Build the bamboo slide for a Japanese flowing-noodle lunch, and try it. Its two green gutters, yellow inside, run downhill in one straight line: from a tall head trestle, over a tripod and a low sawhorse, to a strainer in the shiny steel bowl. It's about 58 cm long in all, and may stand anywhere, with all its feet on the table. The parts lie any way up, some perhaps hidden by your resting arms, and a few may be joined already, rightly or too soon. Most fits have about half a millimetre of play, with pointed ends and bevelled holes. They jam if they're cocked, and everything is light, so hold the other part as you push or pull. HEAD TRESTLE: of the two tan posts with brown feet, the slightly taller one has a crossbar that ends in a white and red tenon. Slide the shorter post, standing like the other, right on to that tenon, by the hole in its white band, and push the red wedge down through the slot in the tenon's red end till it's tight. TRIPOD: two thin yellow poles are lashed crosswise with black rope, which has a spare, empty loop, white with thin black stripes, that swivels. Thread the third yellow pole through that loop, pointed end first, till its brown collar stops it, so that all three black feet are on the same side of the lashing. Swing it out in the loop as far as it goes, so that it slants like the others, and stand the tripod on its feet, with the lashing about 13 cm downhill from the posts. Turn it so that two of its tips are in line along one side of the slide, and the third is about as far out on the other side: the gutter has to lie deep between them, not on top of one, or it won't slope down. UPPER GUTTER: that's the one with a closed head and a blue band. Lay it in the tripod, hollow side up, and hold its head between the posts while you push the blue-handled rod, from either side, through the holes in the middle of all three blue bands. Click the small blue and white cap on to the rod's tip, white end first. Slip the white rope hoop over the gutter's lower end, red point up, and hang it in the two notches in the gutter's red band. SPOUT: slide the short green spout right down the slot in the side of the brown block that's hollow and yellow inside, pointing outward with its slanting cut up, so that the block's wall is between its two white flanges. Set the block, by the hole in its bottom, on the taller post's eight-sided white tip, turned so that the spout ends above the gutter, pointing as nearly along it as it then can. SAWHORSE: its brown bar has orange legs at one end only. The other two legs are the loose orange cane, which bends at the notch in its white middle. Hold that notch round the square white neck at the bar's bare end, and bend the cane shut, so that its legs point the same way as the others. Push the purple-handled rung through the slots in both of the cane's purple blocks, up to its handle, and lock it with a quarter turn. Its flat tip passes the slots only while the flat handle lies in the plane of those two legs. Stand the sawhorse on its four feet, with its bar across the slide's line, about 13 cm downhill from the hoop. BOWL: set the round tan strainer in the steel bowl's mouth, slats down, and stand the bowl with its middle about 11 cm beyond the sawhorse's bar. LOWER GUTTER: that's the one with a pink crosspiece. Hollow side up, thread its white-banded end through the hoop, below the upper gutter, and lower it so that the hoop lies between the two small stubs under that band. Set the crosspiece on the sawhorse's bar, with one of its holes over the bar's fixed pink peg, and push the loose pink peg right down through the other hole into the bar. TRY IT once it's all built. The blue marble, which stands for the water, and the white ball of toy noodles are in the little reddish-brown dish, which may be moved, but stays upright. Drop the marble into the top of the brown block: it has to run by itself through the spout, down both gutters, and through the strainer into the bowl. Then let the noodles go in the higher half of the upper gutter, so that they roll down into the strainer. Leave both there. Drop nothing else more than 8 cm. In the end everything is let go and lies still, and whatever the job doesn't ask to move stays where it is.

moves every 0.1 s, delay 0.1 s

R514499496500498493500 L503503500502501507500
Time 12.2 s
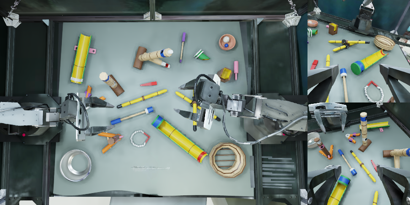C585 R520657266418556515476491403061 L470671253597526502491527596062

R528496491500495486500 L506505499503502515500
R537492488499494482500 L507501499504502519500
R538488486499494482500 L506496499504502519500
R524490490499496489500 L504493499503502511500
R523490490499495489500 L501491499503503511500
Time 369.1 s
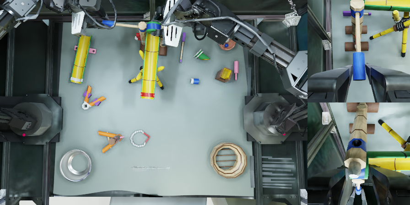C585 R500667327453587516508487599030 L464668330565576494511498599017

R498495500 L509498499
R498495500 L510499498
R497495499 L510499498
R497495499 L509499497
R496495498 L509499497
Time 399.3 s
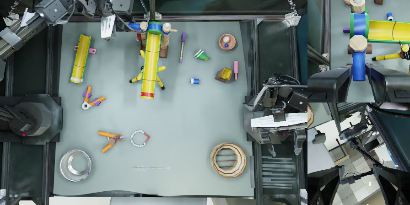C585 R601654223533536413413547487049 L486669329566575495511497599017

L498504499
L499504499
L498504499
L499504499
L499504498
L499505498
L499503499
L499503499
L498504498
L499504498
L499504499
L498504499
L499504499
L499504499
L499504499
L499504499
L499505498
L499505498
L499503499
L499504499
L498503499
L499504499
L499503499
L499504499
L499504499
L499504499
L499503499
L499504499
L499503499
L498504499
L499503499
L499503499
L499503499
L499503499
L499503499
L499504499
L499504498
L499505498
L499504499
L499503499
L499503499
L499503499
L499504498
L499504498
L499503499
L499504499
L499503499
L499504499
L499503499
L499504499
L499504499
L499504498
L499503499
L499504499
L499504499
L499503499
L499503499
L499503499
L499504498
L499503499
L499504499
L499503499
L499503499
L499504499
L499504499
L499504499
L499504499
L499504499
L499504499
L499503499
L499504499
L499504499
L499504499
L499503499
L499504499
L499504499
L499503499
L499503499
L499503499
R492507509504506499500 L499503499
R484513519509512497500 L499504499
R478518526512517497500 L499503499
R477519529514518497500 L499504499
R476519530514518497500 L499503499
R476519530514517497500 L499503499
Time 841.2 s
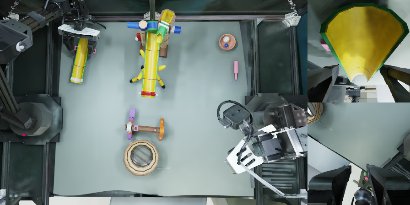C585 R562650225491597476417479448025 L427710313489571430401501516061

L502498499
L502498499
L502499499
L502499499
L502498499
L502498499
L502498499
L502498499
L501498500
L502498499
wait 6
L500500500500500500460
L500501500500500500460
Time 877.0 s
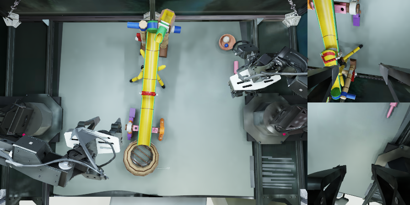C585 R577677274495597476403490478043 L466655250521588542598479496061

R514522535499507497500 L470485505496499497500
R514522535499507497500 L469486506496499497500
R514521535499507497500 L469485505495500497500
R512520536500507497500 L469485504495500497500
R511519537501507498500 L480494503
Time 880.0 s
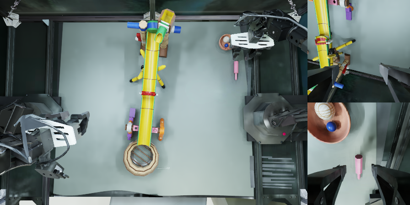C585 R590704310499597475400500503043 L450644254529589535595469500061

L502506498
L502506498
L502505498
L502506498
L502506498
L502506498
L502505498
L502506498
L502506498
L502506498
R500508498 L502506498
R499514497 L502506498
R499514496 L502505498
R499514496 L502506498
R500514495498501500500 L502506498
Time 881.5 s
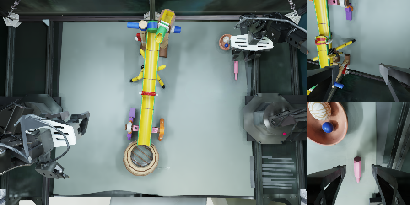C585 R590708310499597476400500503043 L450644254529589535595469500061

R499514495 L502506498
R499510496 L502506498
R499509496 L502505498
R499509496 L502506498
R499509496 L502506498
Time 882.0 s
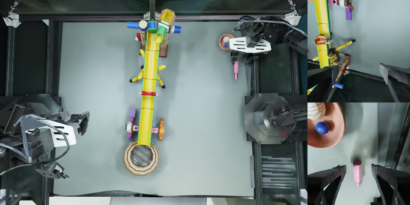C585 R590711309498597476400499504043 L450644254529589535595469500061

R499510496 L502505498
R499510496 L502505498
R499508497 L502505498
R499505496 L502506498
R498504497 L502506498
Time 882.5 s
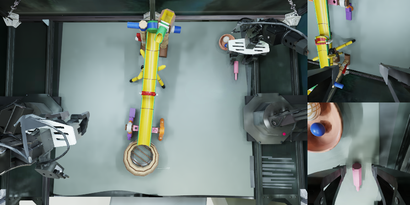C585 R590713308498597476400499504043 L450644254529589535595469500061

R499504497 L502506498
R498503497 L502506498
R499503497 L502504499
R499503497 L500503499
R498503497 L500502499
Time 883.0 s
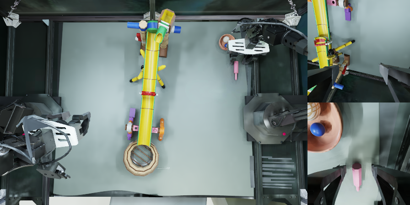C585 R590713308498597476400499504043 L450645253528589535596471499061

R498503497 L500502500
R498503497 L501502500
R499503497 L500502500
R498503497 L500502500
R498503497 L500502500
R499503497 L500502500
R498503497 L500502500
R498503497
R499503497
R499503497
R499503497
R498503497
R499503497499499499460
R499503497499499499460
R500503497499500499470
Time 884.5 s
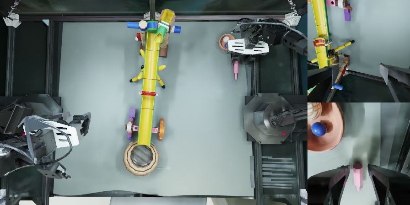C585 R590713308498597476400499504015 L450645253528590535596471499061

R501503497499500499485
R501503498499500499485
R501503498499500499485
R501503498
R501503498
R501503498
R501503498
R501503498
R501503498
R501503498
R501503498
R501503498
R501503498
R501503498
R501503498
R501503498
R500491499
R499479500499499499490
R487468509503496501490
R476463520508493503490
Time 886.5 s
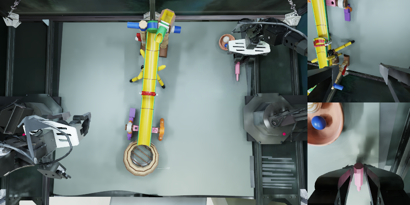C585 R590709308499597475400500502015 L450645253528590535596471499061

R462460528512489505490
R454458530513487506490
R450455527514487507490
R449453524514487507490
R448451519514486508490
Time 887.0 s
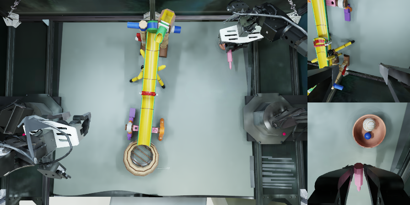C585 R572693318494599491402493484015 L450645253528590535596471499061

R449449515513486508490
R448446509513487509490
R448445505513487510490
R448445500513486510490
R449444496513486511490
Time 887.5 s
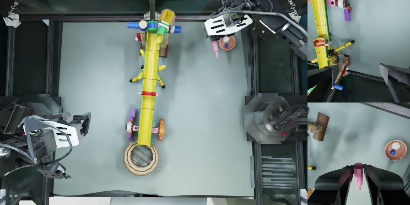C585 R551674321483598505408486463015 L450645253528590535596471499061

R449444490513485512490
R449444486513485512490
R448446481512485513490
R448448477511484514490
R448451473511484515490
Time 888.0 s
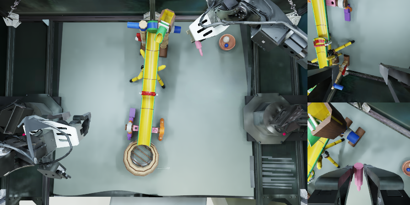C585 R529653313464592515423480439015 L450645253528590535596471499061

R449452469510484516490
R454461469509485515490
R460466471508487514490
R464471474507488513490
R465474473506488513490
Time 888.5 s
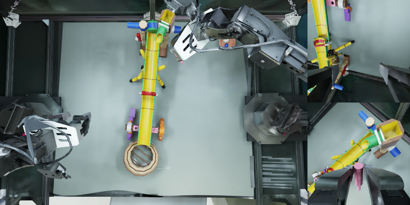C585 R513644302448584514440476424015 L450645253528590535596471499061

R464478471506488513490
R465481470505489513490
R466485468505489513490
R467490466504489512490
R468493466504489512490
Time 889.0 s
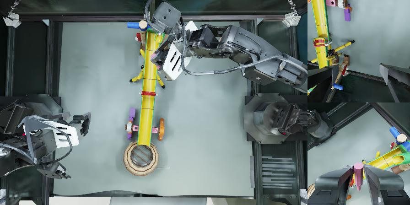C585 R499639290433573510458473413015 L450645253528590535596471499061

R478495476502492508490
R479499476502493508490
R477503472503493509490
R472505465503491511490
R479504472502493508490
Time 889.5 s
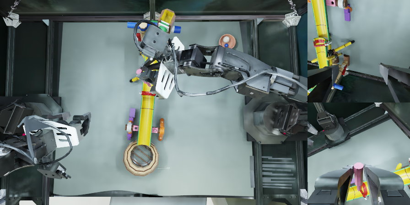C585 R490639279423563504473473408015 L450645253528590535596471499061

R481506473502494508490
R481509471503494509490
R477512464503493511490
R483508472502495508490
R486510472502496508490
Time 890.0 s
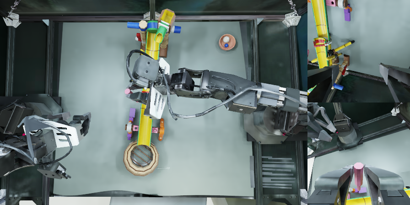C585 R482644267415553499485475404015 L450645253528590535596471499061

R487513471504497510490
R486517465504496511490
R489519463506496511490
R494523465506498511490
R496520472505499509490
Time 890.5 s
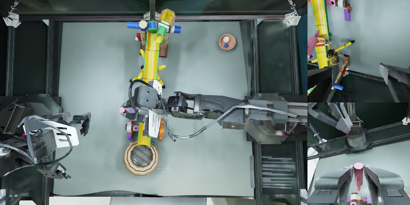C585 R478652254409541499493481402015 L450645253528590535596471499061

R502521473508500509490
R506523477509502509490
R507520480507503508490
R508517484506502506490
R509516489506502505490
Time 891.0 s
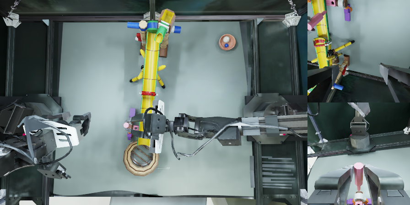C585 R481661245405530504493492401015 L450645253528590535596471499061

R508513492506502504490
R507511492505502504490
R505508493504501503490
R503508494502500502490
R501507496502500501490
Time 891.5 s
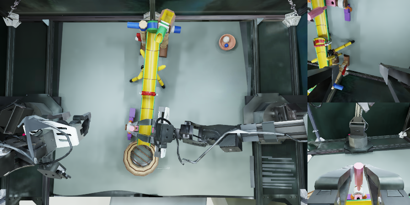C585 R484666243404525509491499400015 L450645253528590535596471499061

R501508496
R501508495
R500508495501500501490
R500506495
R499502495
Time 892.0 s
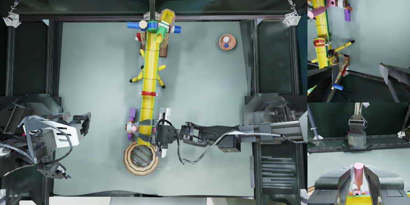C585 R484669243404524510490501400015 L450645253528590535596471499061

R499501496
R499500497
R499500497
R499500497
R499500497
R499500497
R500499497
R500500497
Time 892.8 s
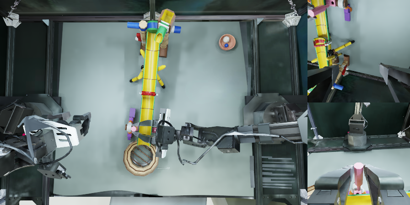C585 R484669243403524510490501400015 L450645253528590535596471499061

hold
hold
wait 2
R499503500
R499505500
R499507500
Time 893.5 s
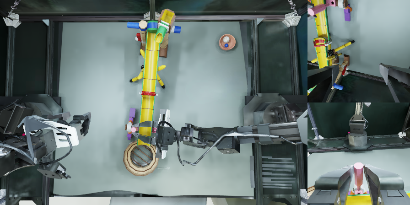C585 R484670242403524510490501400015 L450645253528590535596471499061

R500508501
R500507500
R500507501
R500505500
R500502501
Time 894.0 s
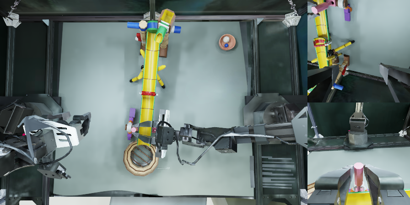C585 R484673242403524509490501400015 L450645253528590535596471499061

hold
hold
hold
R500502501
R500505501
R500506501
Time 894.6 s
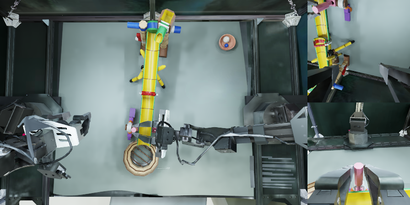C585 R484674242403524509491500400015 L450645253528590535596471499061

R500507501
R500506501
R500506501
R500507502
R500507501
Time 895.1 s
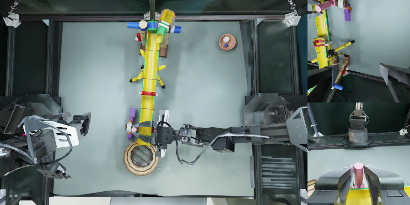C585 R484676242403524509491501400015 L450645253528590535596471499061

R500504502
R500502501
hold
R500502501
hold
hold
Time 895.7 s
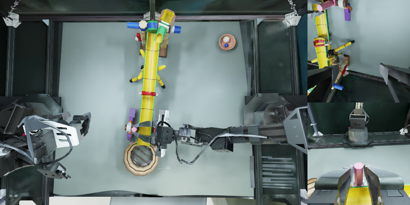C585 R484678242403524509491501400015 L450645253528590535596471499061

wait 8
R500502500
R500504501
R500506501
R500507501
R500507501
R500508500
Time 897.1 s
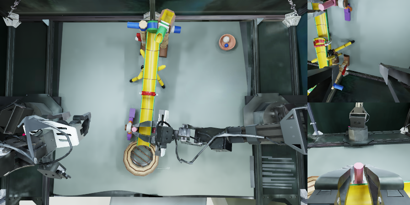C585 R484680242403524509491500400015 L450645253528590535596471499061

R500508500
R501508500
R500505501
R501504500
R501505500
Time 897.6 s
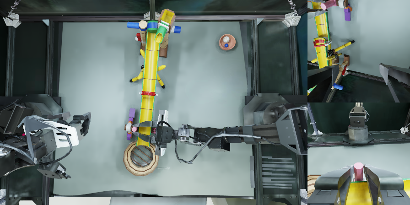C585 R484681242403523509491501400015 L450645253528590535596471499061

R501505500
R501504500
R501505500
R501505500
R501505500
R501505500
R501505501
R501505500
R501505500
R501504500
R501502500
R500500500
R499497500500500501516
R498495500500501501516
R498495500500501501513
R498492500
R497491500
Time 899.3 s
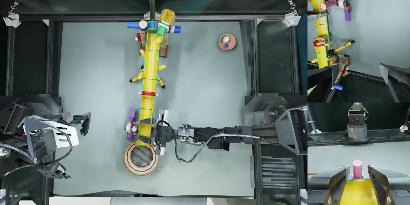C585 R484683243403524510489500401030 L450645253528590535596471499061

R497491498
R497491498
R497491499
R497490498501499503500
R497491498
R498490500
R498491499
R498491500
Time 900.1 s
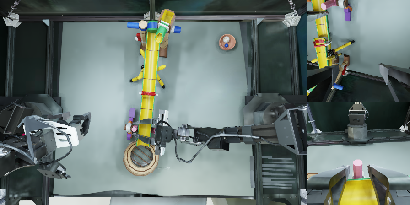C585 R484683242403524510490500400030 L450645253528590535596471499061

R498491500
R498491500
R498491500
R498491500
R498491500
R498492500
R499494500
R499494500
R498494500
R498494500
R498494500
R498494499
R498494500
R499495500
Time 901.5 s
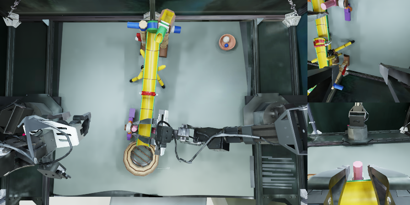C585 R484682242403523510490501400030 L450645253528590535596471499061

R499495500
R499496500
R499497500
R499497500
R499498500
R499497500
R499497500
R499498500
hold
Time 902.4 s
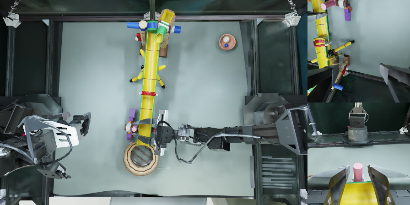C585 R483681242403522510490500400030 L450645253528590535596471499061

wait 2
R509500499
R516499498500500499500
R521501498
R517505495
R515506495
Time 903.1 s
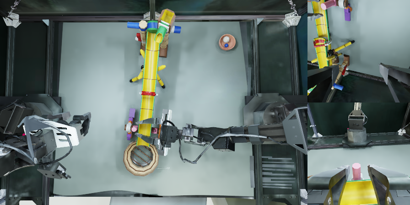C585 R487679243403521510490500401030 L450645253528590535596471499061

R514506496
R514504496
R514505496
R513505496
R513506496
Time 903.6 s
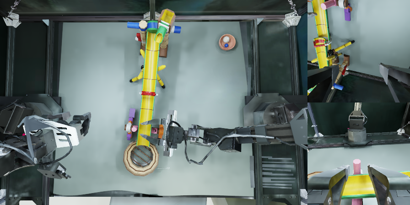C585 R491678242403521510490500401030 L450645253528590535596471499061

R512505497
R510507496
R507507497
R506508497
R505507497
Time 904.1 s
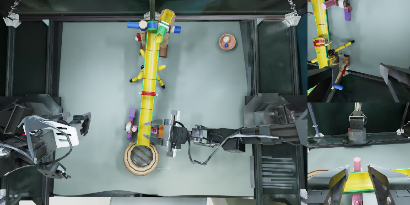C585 R493677242403521510489500401030 L450645253528590535596471499061

R505508497
R505509497501499497500
R505509497500499497500
R505509497500499497500
R505509497500499497500
R504508497
R504509498
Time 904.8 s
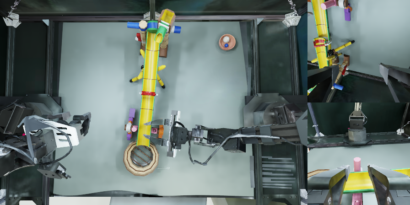C585 R493677242403521510490500401030 L450645253528590535596471499061

R504508498
R504508498
R502486505502503497492
R499465512504506496492
R496448512499504496494
R494445509494501496500
R492451514489497495500
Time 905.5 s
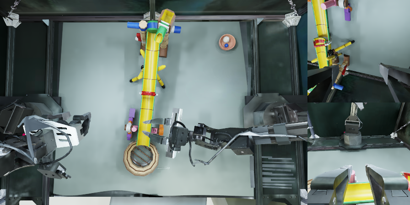C585 R493661246404525515486503401022 L450645253528590535596471499061

R491458520486495495500
R493473529485495493500
R495483535486495492500
R497492527490497493500
R502498527491499492500
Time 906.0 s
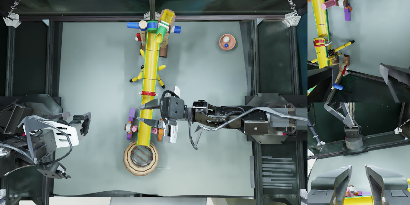C585 R490649259406535504490485402021 L450645253528590535596471499061

R506503528492499490500
R508505535493500489500
R511508539493502489500
R514512537492504488500
R516515536492504487500
